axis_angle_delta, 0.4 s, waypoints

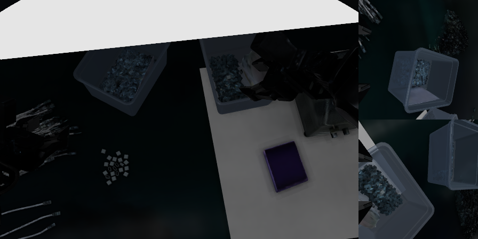R 474 -170 169, 38 44 -81, 82 -57 7, 56. L 417 269 162, 61 -38 -69, -44 -89 10, 67. Camera 160 27 920, 30 -3 -95, -11 -99 0

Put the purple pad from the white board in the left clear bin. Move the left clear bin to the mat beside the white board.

right position: -8.2 -3.9 -4.4; rotation: 0.18 -0.12 -0.98 24.5; gripper: 9.0
left position: 11.4 -4.1 -0.1; rotation: -0.09 0.62 -0.78 9.8; gripper: 5.2
